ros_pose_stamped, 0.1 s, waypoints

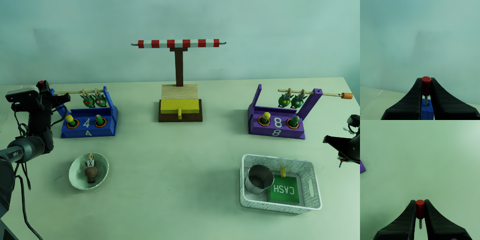R 338 -519 76, 19 -16 -97, -52 -85 4, 12. L 535 435 208, 97 24 0, 24 -97 0, 12. Camera 16 -12 766, 56 1 -83, 0 -100 -2
right_pose: {position: {x: 0.3384, y: -0.5185, z: 0.0759}, orientation: {x: 0.955, y: -0.268, z: 0.113, w: 0.052}}
right_gripper: {position: 0.0121}
left_pose: {position: {x: 0.5345, y: 0.4352, z: 0.2078}, orientation: {x: -0.702, y: -0.085, z: -0.702, w: 0.088}}
left_gripper: {position: 0.0122}

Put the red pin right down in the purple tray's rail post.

right_pose: {position: {x: 0.3683, y: -0.5386, z: 0.1259}, orientation: {x: 0.921, y: -0.241, z: 0.285, w: 0.109}}
right_gripper: {position: 0.0000}
left_pose: {position: {x: 0.5392, y: 0.4363, z: 0.1999}, orientation: {x: -0.702, y: -0.084, z: -0.702, w: 0.086}}
left_gripper: {position: 0.0051}
